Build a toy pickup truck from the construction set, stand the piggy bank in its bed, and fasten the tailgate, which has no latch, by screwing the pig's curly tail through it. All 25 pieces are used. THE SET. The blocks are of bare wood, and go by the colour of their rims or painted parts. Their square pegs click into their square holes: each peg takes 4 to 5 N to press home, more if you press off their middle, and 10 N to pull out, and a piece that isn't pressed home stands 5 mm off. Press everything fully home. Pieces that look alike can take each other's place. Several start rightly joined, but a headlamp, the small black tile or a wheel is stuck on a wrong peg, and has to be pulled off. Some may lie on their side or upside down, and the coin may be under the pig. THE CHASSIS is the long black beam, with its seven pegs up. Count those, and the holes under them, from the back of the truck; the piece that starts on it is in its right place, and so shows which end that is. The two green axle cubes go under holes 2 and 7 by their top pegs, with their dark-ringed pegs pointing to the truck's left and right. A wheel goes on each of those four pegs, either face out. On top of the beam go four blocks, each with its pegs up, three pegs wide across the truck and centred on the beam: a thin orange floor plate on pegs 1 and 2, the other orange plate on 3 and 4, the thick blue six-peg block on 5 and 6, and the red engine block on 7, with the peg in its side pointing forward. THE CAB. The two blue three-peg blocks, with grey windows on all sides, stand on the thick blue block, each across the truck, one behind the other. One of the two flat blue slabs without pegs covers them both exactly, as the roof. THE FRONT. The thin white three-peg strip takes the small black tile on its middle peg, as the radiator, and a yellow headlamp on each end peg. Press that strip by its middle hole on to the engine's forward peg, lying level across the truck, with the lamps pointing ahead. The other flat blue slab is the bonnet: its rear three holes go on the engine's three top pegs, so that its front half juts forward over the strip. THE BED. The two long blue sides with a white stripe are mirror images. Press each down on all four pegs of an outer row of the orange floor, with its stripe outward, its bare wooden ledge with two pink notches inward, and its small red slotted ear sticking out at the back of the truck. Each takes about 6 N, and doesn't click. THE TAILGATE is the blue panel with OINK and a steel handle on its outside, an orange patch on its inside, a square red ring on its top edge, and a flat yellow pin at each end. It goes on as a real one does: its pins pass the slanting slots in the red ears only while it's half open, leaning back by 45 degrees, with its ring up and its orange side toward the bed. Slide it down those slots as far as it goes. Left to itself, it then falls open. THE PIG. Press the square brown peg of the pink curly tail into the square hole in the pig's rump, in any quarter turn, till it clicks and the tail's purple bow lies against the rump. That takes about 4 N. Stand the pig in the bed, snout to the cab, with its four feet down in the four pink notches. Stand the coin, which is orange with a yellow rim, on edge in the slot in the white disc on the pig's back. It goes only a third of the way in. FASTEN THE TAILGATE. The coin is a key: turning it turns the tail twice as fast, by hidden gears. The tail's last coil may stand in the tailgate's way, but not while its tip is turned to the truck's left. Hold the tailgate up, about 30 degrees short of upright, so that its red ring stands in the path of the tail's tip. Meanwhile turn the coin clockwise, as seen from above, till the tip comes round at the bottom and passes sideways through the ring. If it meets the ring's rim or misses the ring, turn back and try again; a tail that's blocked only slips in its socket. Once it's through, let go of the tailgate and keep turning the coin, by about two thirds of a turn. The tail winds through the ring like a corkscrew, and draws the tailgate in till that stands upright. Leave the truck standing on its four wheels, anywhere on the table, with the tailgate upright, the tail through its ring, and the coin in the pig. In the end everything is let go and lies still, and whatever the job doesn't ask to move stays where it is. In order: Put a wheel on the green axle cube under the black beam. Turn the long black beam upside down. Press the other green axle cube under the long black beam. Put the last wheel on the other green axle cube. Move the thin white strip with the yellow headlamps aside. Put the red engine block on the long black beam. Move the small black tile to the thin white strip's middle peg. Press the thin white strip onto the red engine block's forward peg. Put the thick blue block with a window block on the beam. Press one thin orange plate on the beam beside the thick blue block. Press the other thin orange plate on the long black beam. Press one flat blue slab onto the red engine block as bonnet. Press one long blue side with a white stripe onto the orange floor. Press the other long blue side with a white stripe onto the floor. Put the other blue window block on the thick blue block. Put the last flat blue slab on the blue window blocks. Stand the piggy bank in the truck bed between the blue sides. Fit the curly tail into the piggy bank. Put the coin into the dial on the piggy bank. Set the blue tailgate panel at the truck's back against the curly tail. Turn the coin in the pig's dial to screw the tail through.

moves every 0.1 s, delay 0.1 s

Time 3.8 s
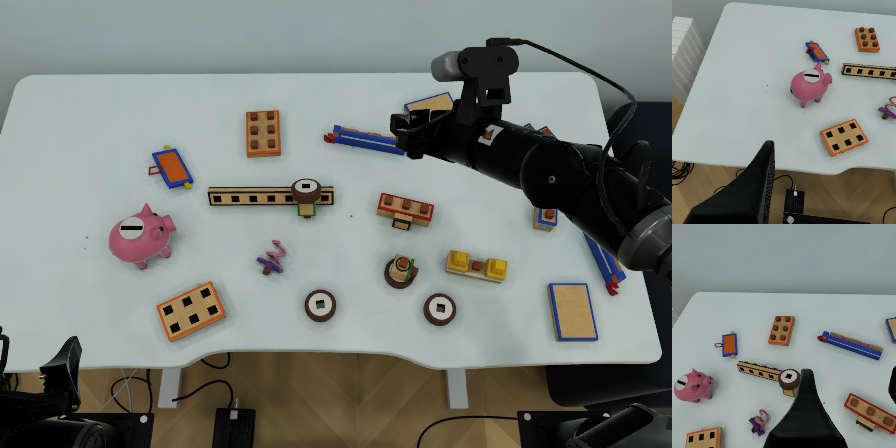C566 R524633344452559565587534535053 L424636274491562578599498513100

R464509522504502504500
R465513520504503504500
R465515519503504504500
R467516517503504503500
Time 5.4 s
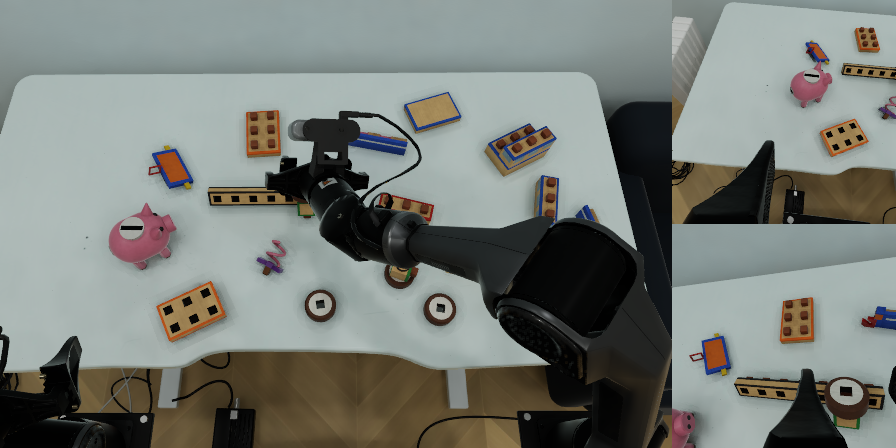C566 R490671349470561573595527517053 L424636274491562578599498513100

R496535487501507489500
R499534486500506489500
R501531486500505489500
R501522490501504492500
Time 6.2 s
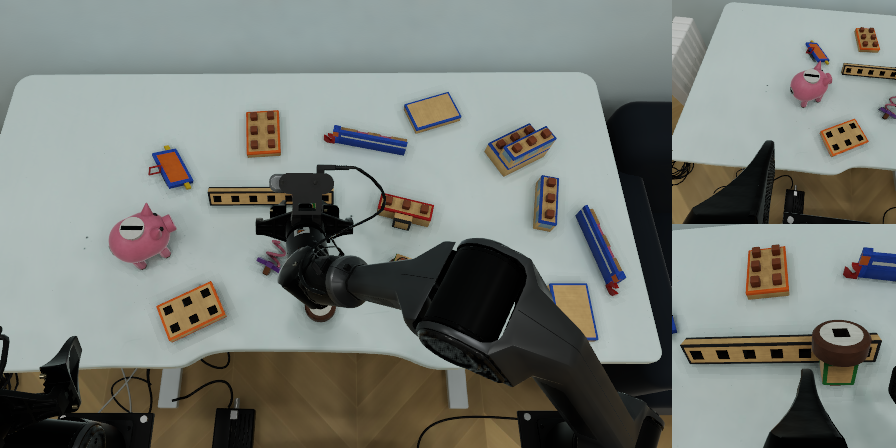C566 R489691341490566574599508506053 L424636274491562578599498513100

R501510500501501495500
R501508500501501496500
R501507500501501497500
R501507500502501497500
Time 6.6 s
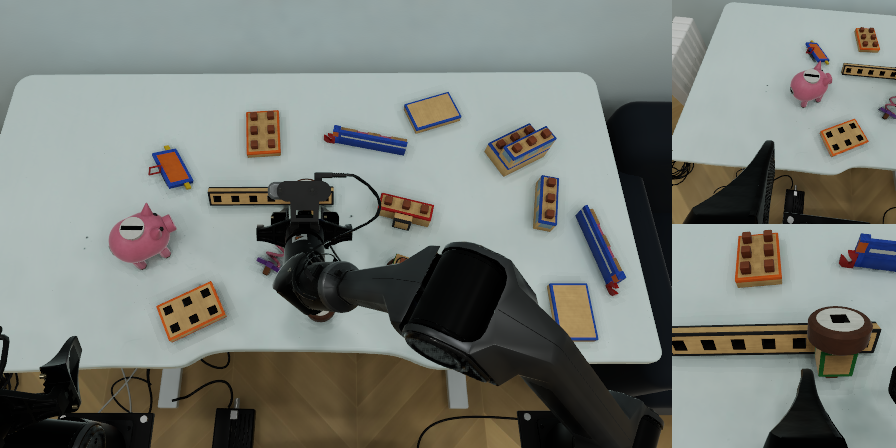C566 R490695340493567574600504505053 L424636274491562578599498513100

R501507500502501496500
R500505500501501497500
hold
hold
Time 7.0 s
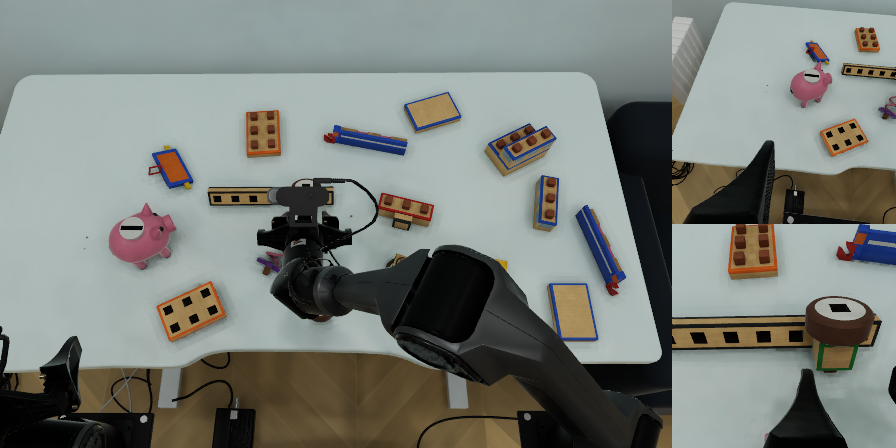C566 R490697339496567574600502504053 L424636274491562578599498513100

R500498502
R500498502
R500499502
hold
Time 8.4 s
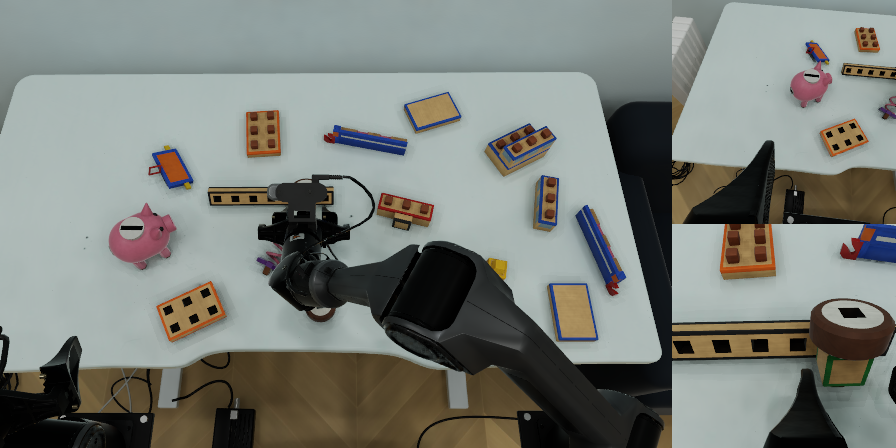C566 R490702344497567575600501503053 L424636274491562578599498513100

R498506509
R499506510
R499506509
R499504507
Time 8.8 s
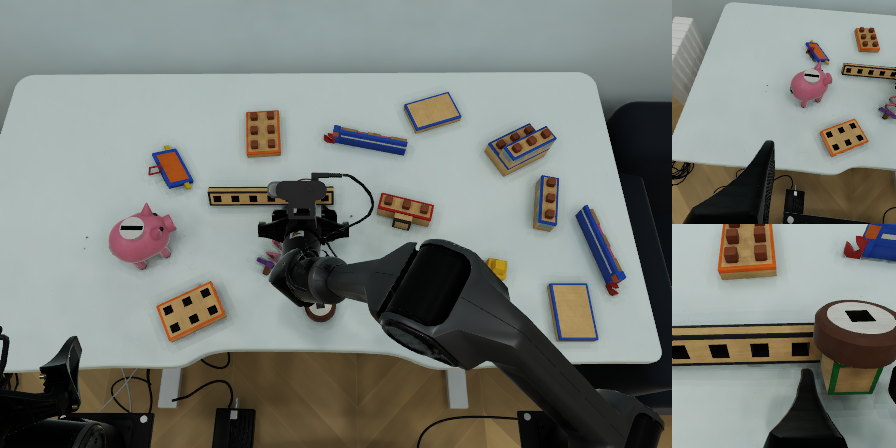C566 R490704346497567575600501503053 L424636274491562578599498513100

R499502505
R499501504
R499500503
R500500503
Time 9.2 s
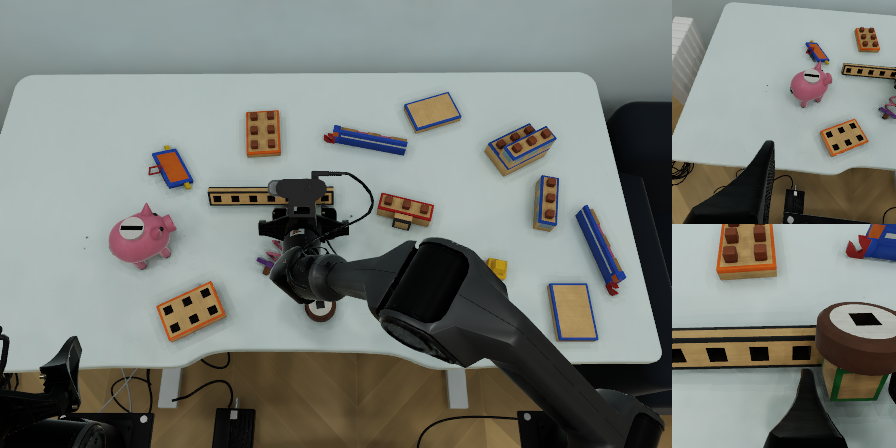C566 R490704347497567574600501503053 L424636274491562578599498513100

hold
hold
hold
hold
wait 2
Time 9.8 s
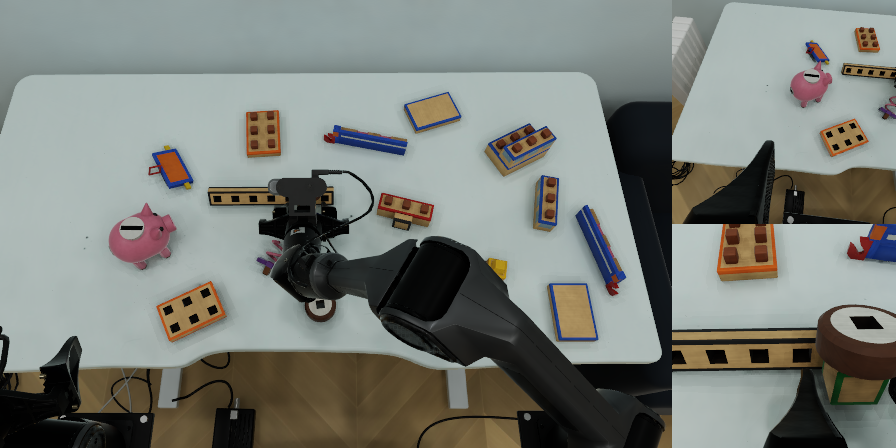C566 R490705347496567574600501504053 L424636274491562578599498513100

hold
R500500500500500500460
R500500500500500500460
R500500500500500500461
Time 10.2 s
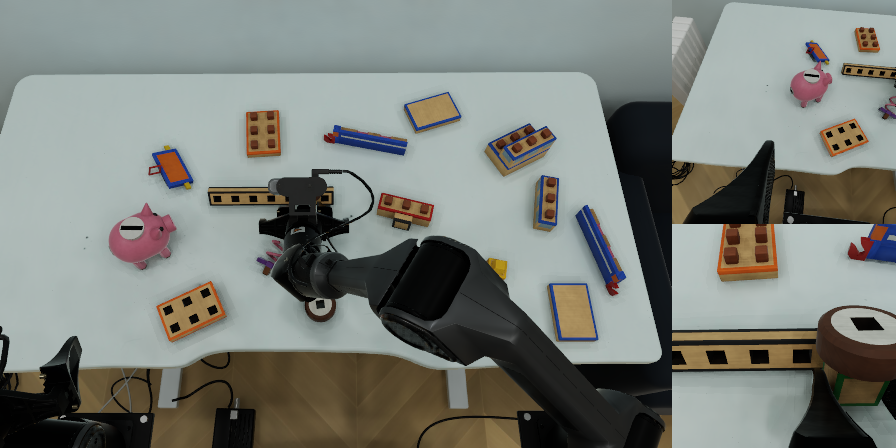C566 R490705347496567574600501504031 L424636274491562578599498513100

R500500499500500500470
R500500499500500500470
R499500499500500500470
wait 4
R503487505500499503490 L502494513496501501474
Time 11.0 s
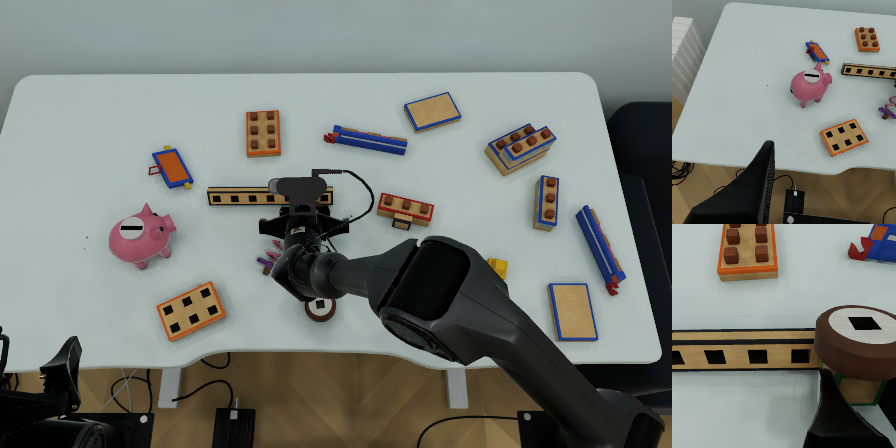C566 R490705347496567574600501504031 L424636274491562578599498513100

R507473510500497506490 L504489527493502501474
R509463514500496508490 L506483537492503501486
R513456519501497509490 L508481543493503500500
R516456521501497510490 L509483544493502499500
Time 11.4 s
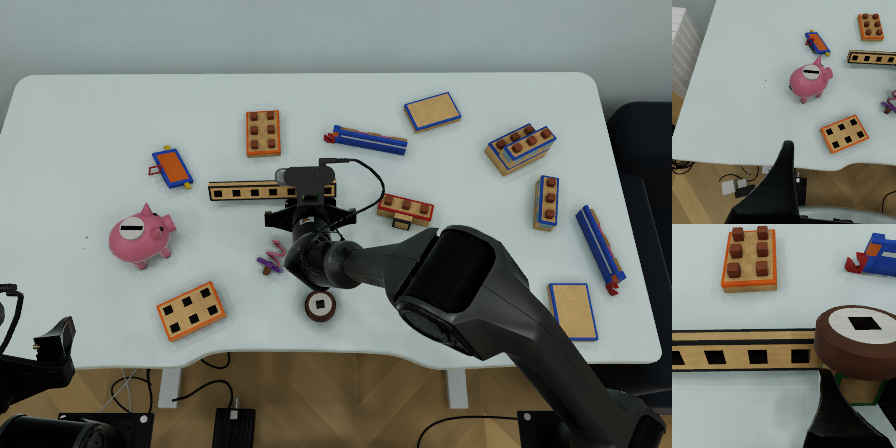C566 R492697350489567573599506509031 L426634282492571570599500511075

R518459521501497509490 L510486544494502499500
R522461519500496509490 L512491544494502498500
R525462516499496508490 L516494544493503497500
R526463514499496508490 L518497544493503496500
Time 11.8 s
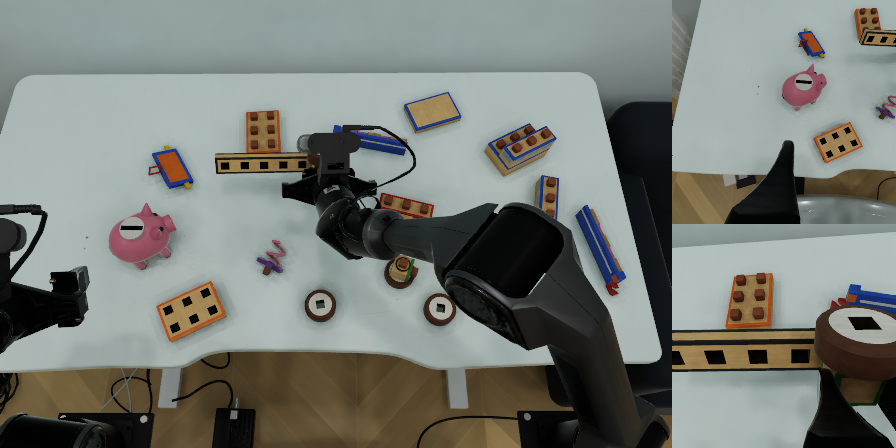C566 R499685357480567572598514514031 L429632296494578562600501509075

R529464511499496507490 L522501542493502495500
R532466508499497506490 L525504540492502494500
R533468505498497505490 L527506538492501494500
R535470501498497504490 L529509535492501493500
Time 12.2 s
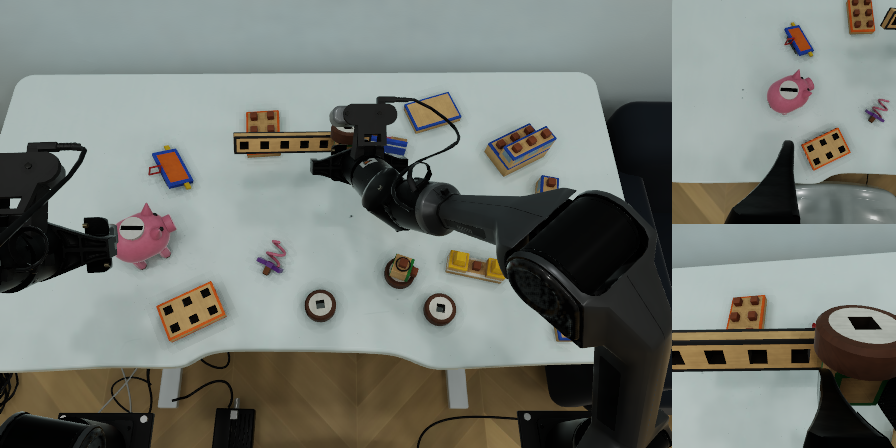C566 R509676360473567569596520517031 L435634308498585553600498506075

R537472498497497503490 L531512532491501493500
R538475496497498502490 L532514530491501493500
R539478492497498501490 L534516527491500494500
R539480489497498500490 L536518524491499494500
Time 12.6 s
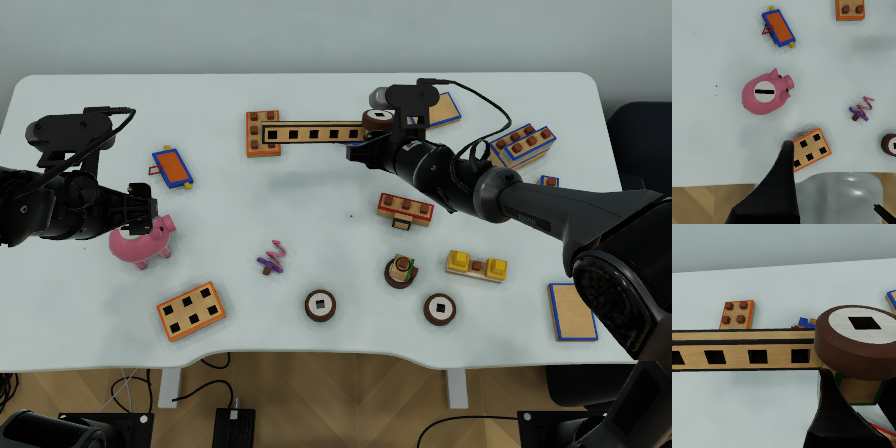C566 R522668359470570565595523519031 L444640317504591541600494505075

R539482487496498499490 L536519522491499494500
R539484484496499499490 L537521519491499494500
R540486482495500498490 L537522516491499495500
R539488481495501498490 L537523514490499495500
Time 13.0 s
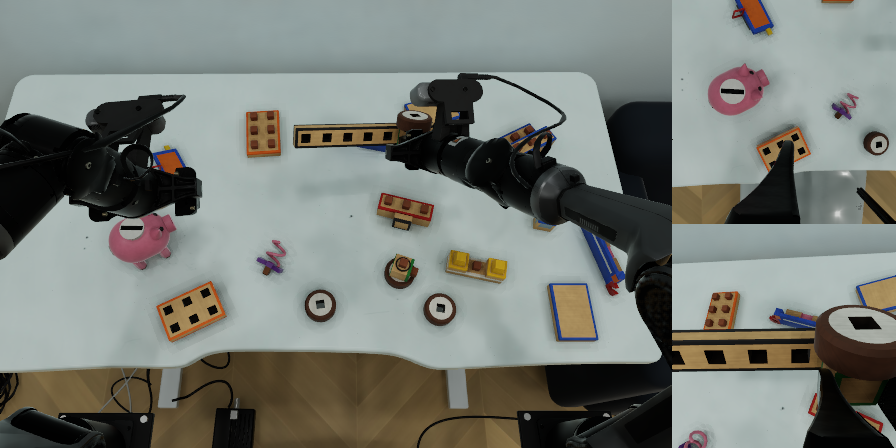C566 R535664354469573561595522522031 L454648323507595530599490506075

R538491479494502498490 L538524510490498496500
R539492477494502497490 L538525508490498496500
R538494477495502496490 L537525505490498497500
R537495475495503496490 L537526502490498497500
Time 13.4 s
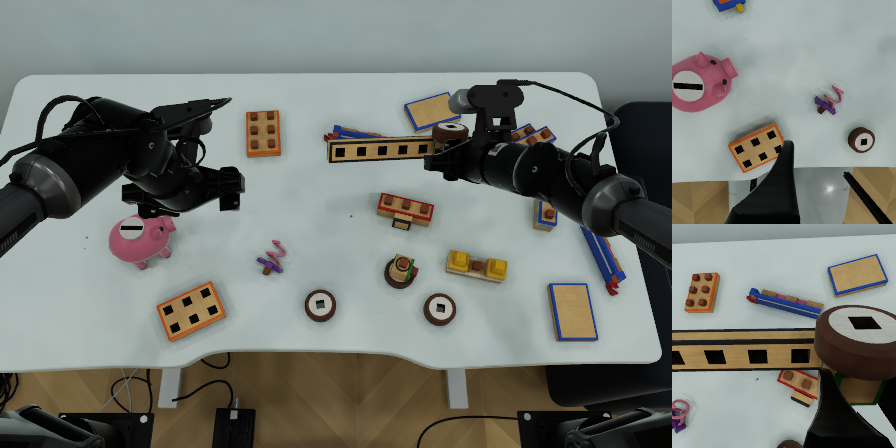C566 R547662347473579556596519520031 L465657325509598518599489509075

R537496474494503496490 L537527499490498498500
R536497474494504496490 L536527497490498498500
R535498473494504496490 L535527495490498499500
R535499471494505496490 L535528493490498499500
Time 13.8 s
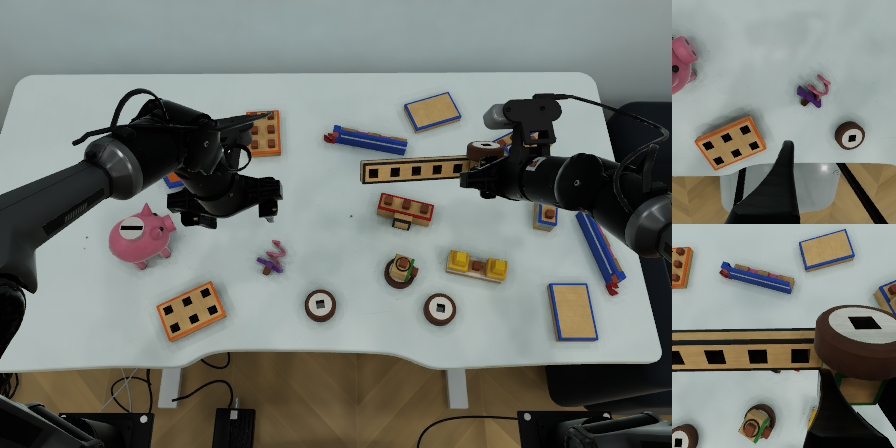C566 R559661338479584550598514517031 L475667324510599506599490511075

R534500471494505496490 L534528491489498500500
R533501469494506495490 L532528487489497501500
R533501468493506495490 L531529485489497501500
R532501468493506495490 L530528483489497502500
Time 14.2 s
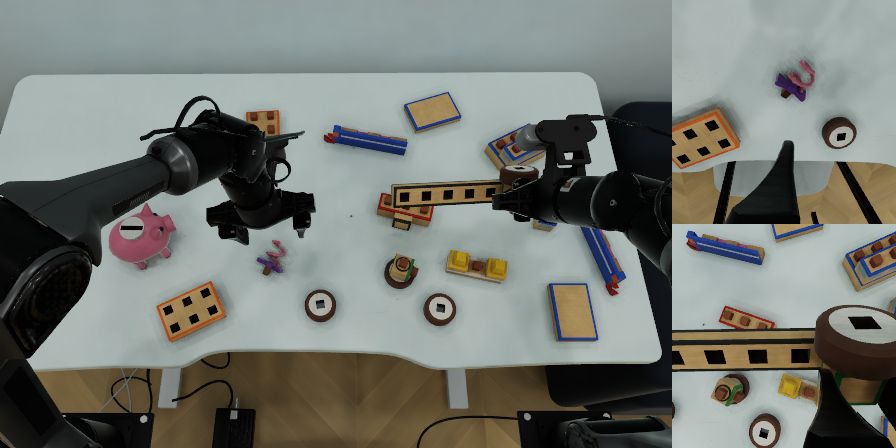C566 R570662329486589545599509512031 L485677322508600496599492514075

R532502467493507495490 L528529480489498502500
R530502467493507494490 L526529478490498503500
R528503468494507495490 L523527478490498503500
R520502477496505496490 L518518484493498502500
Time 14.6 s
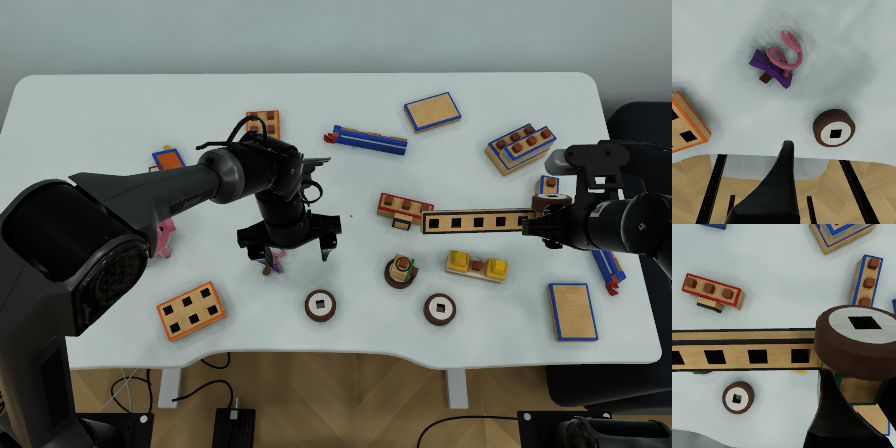C566 R579662319494592538600504506031 L492686317506599487599496516075

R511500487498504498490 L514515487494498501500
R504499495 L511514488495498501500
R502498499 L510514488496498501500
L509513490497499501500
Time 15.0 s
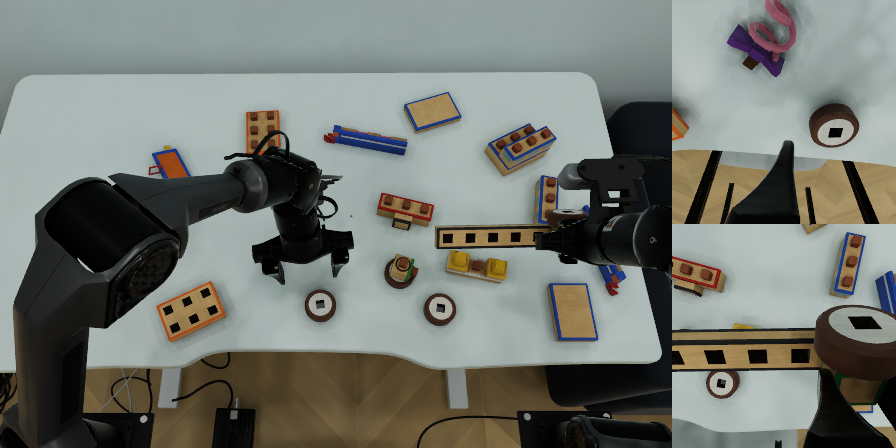C566 R583663315498594535600501504031 L496693312503598480599500517075

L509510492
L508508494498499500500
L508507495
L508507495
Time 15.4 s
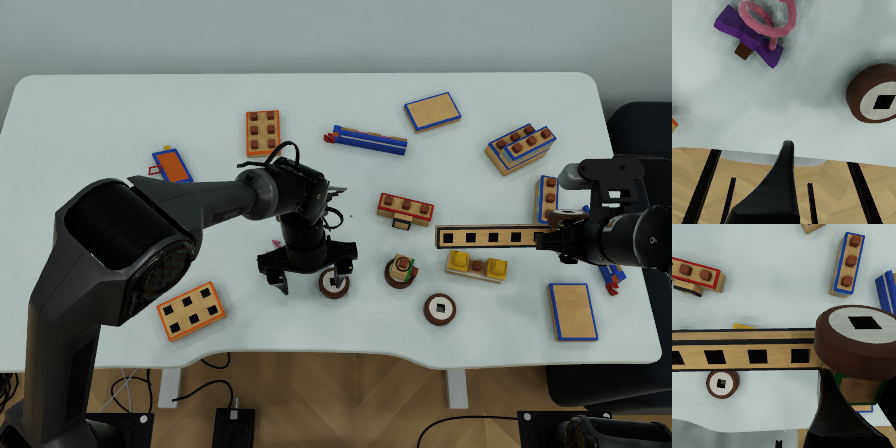C566 R583663315498593536600501503031 L497696309502597477599502517075

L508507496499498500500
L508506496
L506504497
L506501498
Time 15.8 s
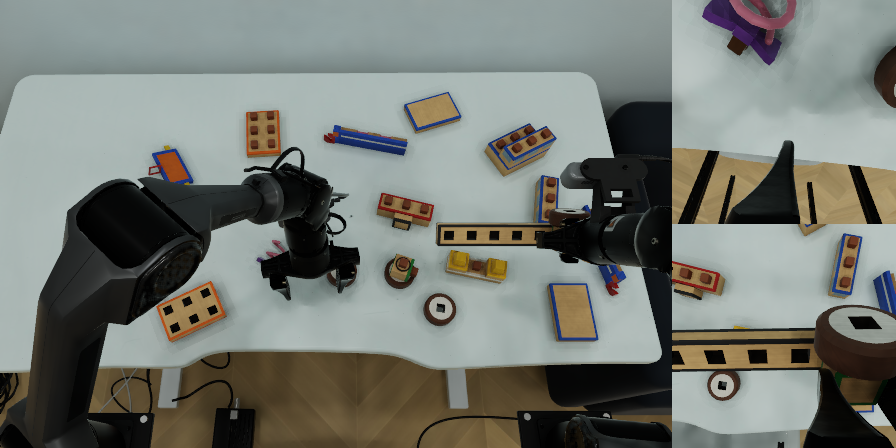C566 R583662315498593536600501502031 L497698308501597477598503517075

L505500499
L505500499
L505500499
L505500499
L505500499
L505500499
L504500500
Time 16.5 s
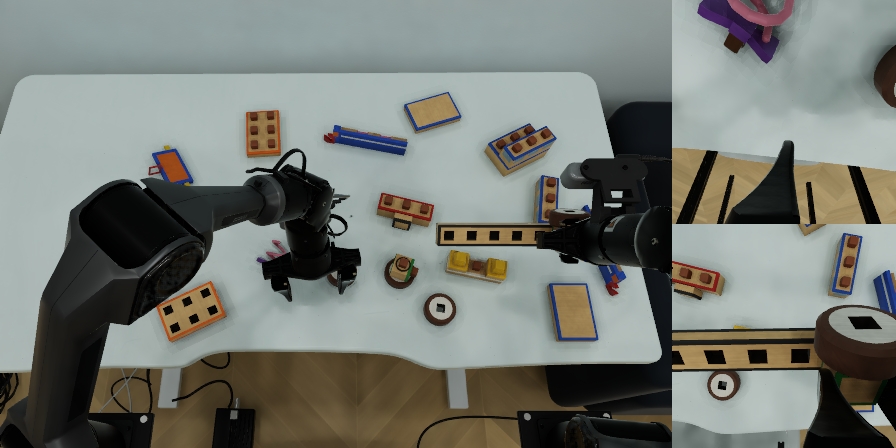C566 R583662315498593536600501502031 L498698308502597477598503518075

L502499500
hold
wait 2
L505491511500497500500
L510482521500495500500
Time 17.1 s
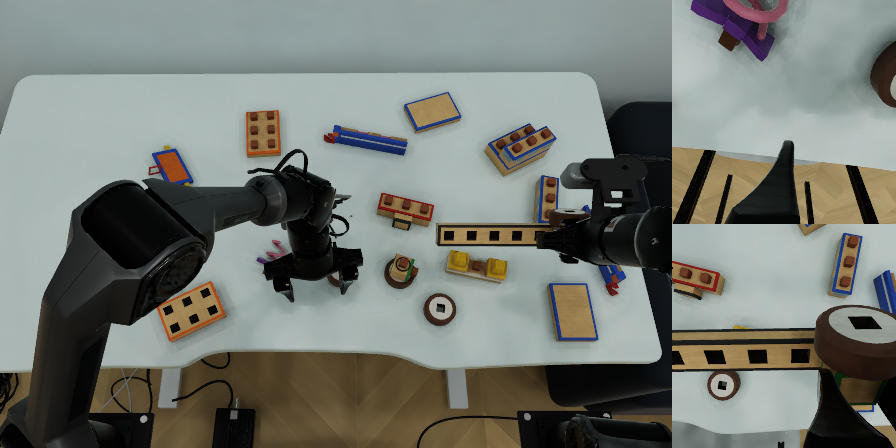C566 R583662315498593536600501502031 L499698308502597477598502519075

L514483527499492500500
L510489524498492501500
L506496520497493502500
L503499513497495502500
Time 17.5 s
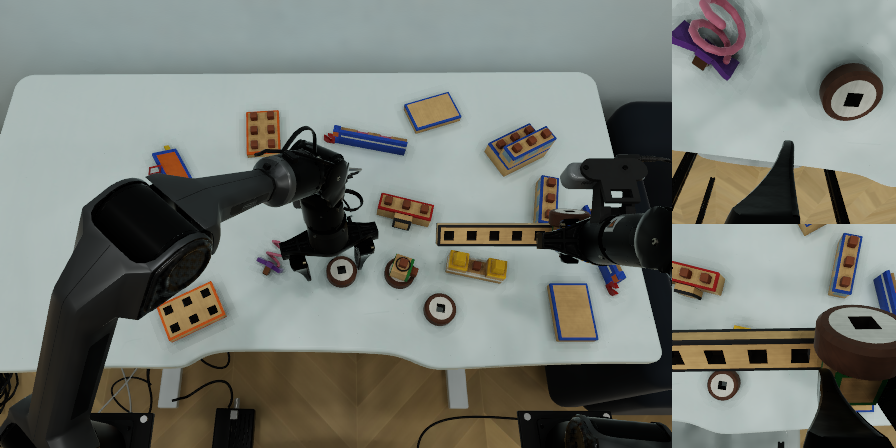C566 R583662315498593536600501502031 L506694318506598479596500527075

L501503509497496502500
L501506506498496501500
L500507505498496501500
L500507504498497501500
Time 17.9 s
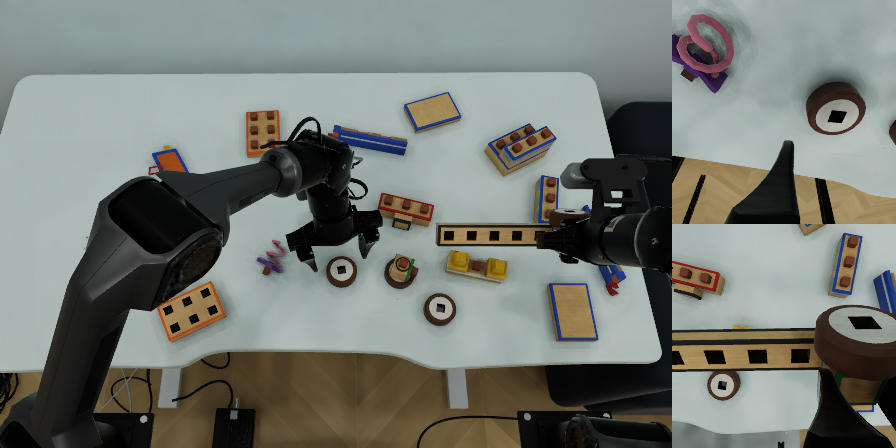C566 R583662315498593536600501502031 L507695321507597478595501531075

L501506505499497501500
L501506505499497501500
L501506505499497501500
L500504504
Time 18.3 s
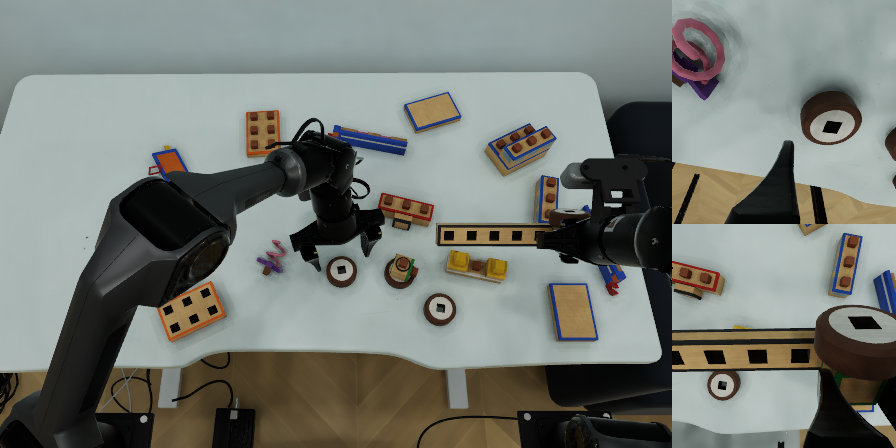C566 R583662315498593536600501502031 L509698323507597478594501534075

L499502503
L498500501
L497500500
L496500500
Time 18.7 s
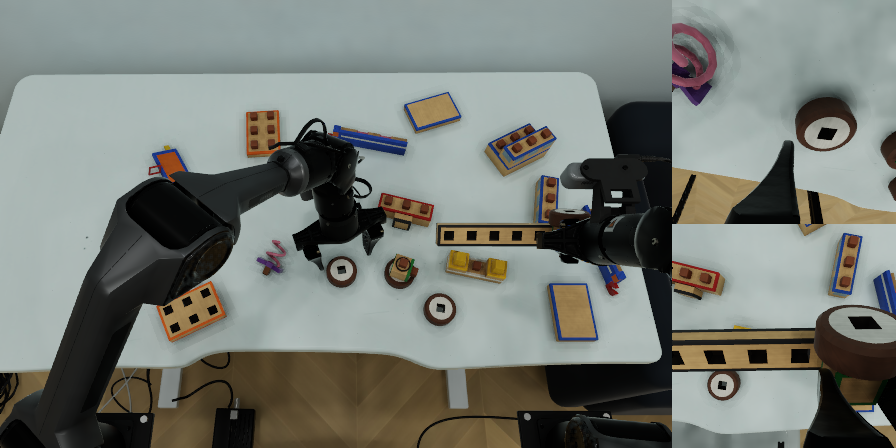C566 R583662315498593536600501502031 L509698323507597479594501534075

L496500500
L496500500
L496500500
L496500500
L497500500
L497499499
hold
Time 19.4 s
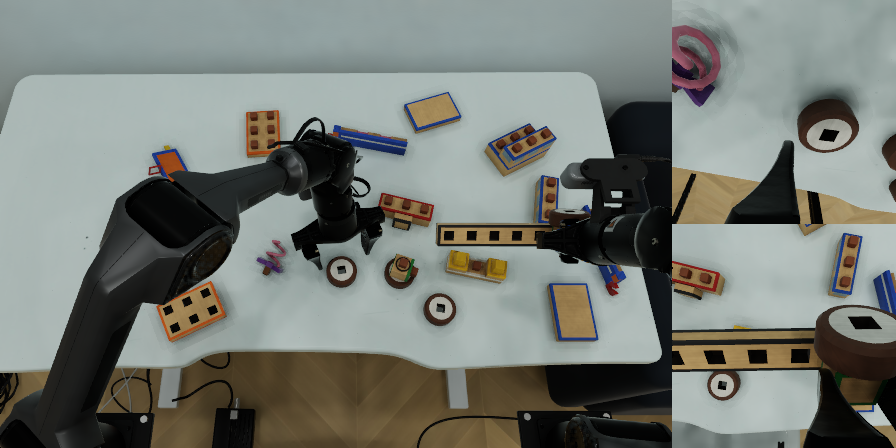C566 R583662315498593536600501502031 L509699323507597478594501535075

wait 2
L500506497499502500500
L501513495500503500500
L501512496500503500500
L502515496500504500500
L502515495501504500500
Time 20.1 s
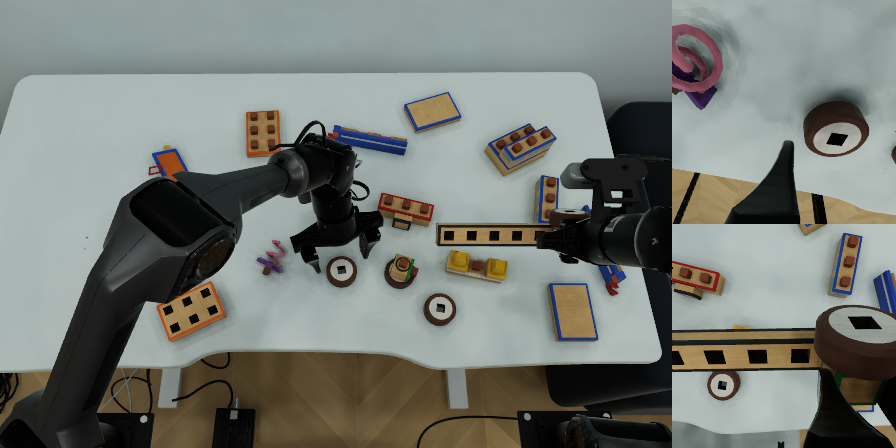C566 R583662315498593536600501502031 L508701322505597476594503533075

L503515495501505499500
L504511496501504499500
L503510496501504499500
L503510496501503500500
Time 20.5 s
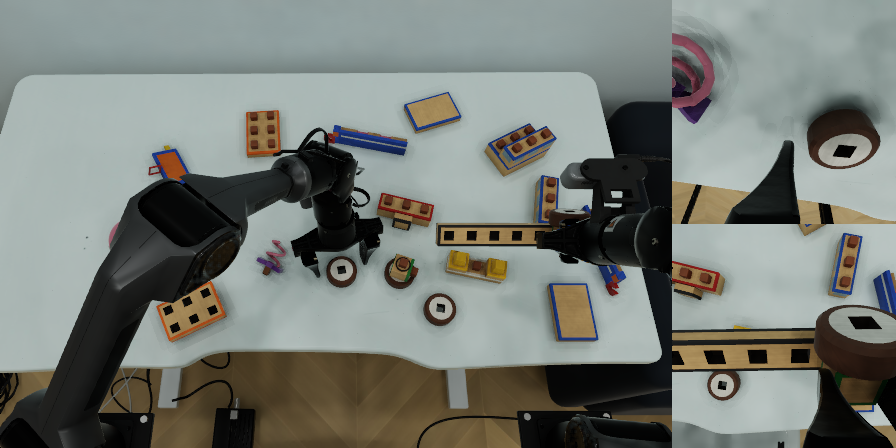C566 R583662315498593536600501502031 L508705321505597476595503530075

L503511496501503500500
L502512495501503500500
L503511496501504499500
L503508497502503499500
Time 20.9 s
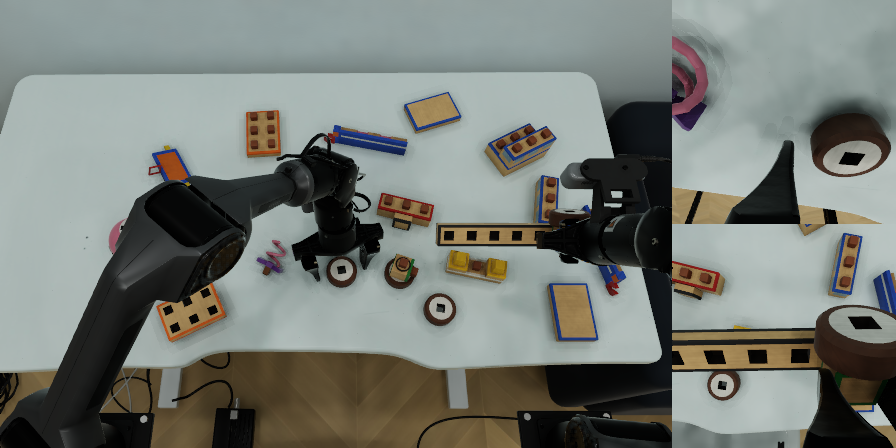C566 R583662315498593536600501502031 L508707320504597475596503528075

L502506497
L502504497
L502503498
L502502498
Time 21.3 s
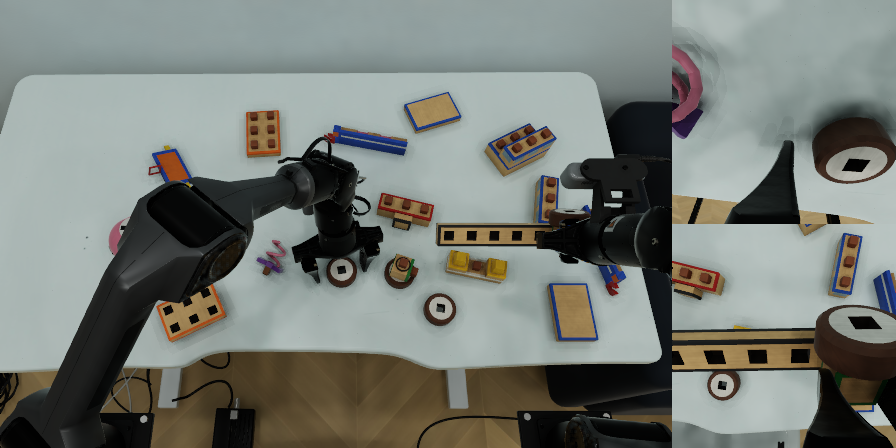C566 R583662315498593536600501502031 L508708320504597476596503528075

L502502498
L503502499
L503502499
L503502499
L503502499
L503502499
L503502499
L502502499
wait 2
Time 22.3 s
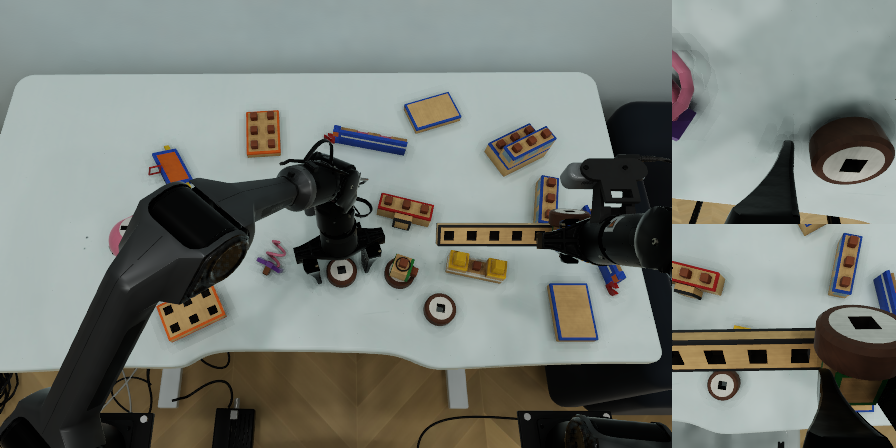C566 R583662315498593536600501502031 L509708320504597477596502527075

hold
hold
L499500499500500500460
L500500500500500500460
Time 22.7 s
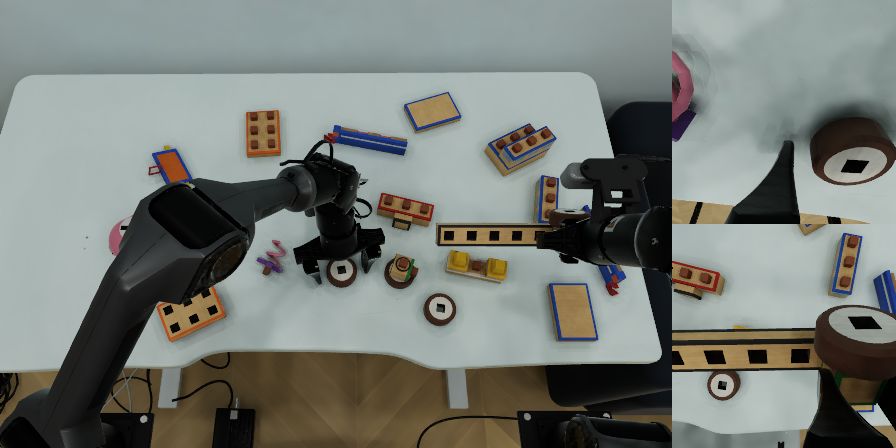C566 R583662315498593536600501502031 L509709319504597477596502527061

L500500500500500500460
L500499501500500500460
L500499501500500500460
L501499501500500500460
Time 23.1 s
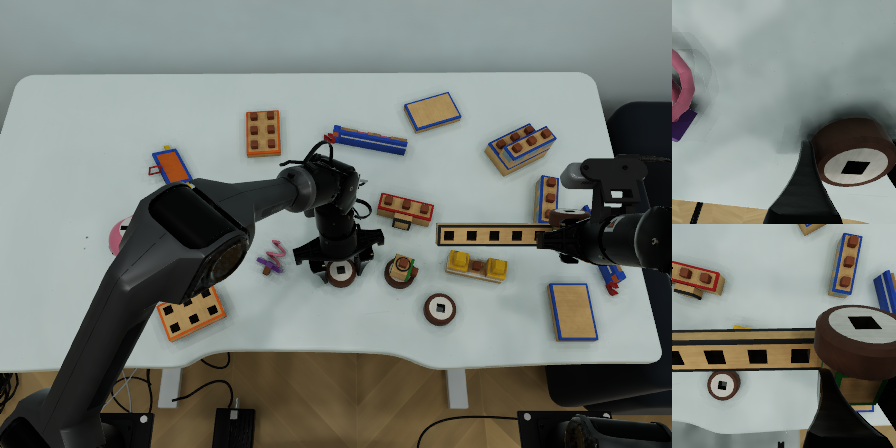C566 R583662315498593536600501502031 L508709319504597477596502527051

hold
hold
L501499502
L501499501
L501499502
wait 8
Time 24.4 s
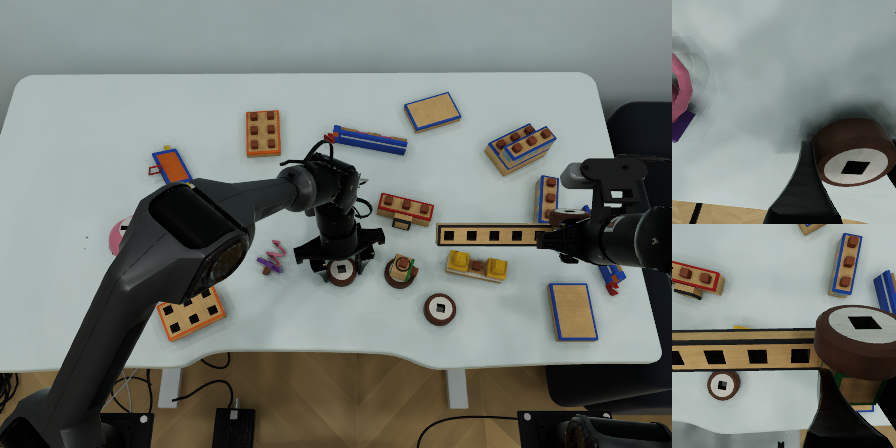C566 R583662315498593536600501502031 L509709320505597477596502527051

hold
R492488504500502504490 L500495500
R483476509501504508490 L500490500
R478468512501506511490 L500486499
R470467512501507514490 L500487499
R465469509500507516490 L500490499
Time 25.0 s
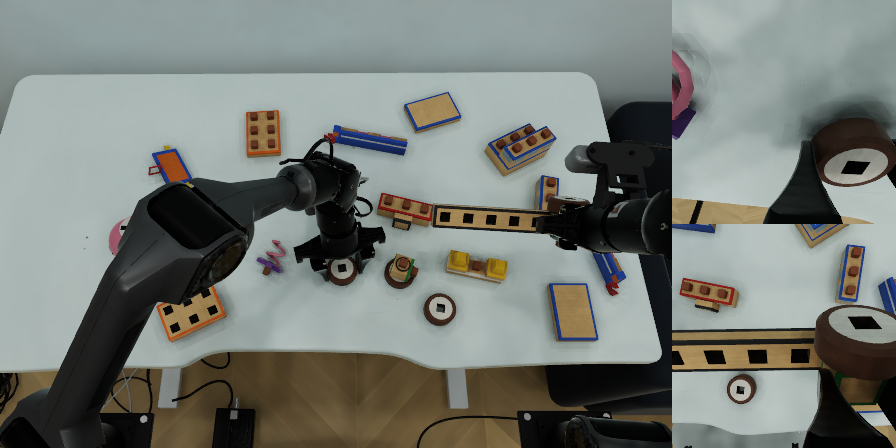C566 R579656318493593537600508497031 L509707320505597477596501527051

R467475506499506515490 L499494499
R465476505499506516490 L499495499
R462475504498506517490 L499495499
R465478503498505515490 L499495499
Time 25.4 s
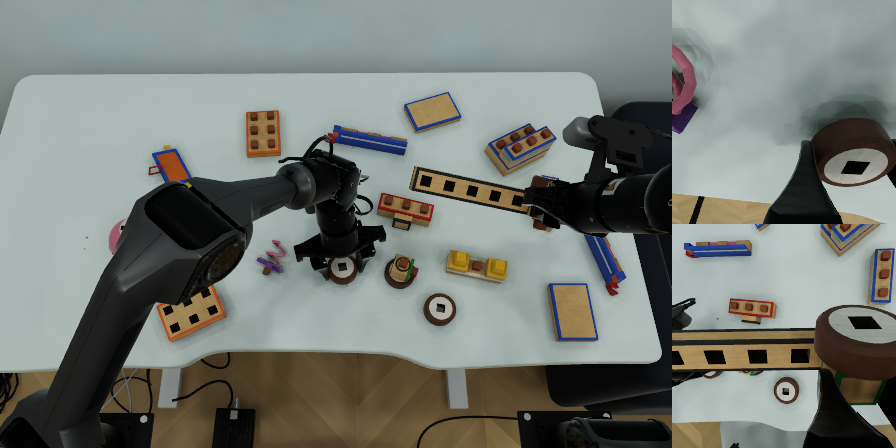C566 R568647321480590538596526489031 L509707320505597477596501527051

R463478501497504516490 L499495499
R460478500496504517490 L499495499
R464480499496503515490 L499495499
R462480498495503516490 L499496499
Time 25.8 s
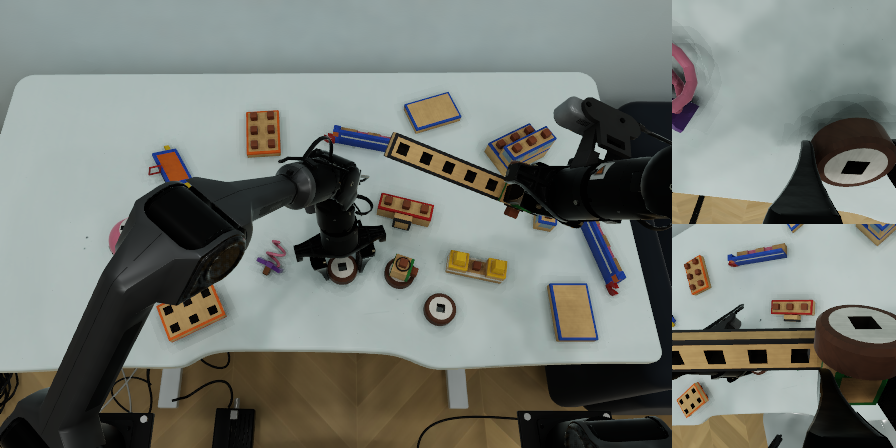C566 R557640321468587538589541482031 L509706320505597477596501527051

R460480496494503517490 L500497499
R464483496494502515490
R462483495493502515490
R460482493492502516490
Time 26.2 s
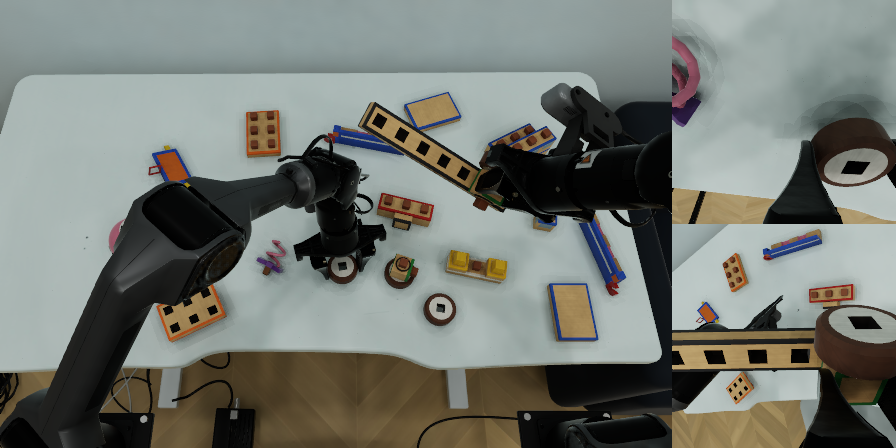C566 R547634321456582535581554476031 L509705320505597477596502527051

R464484493493501514490
R463483491492501515490
R460481490491501517490
R465484491492500514490
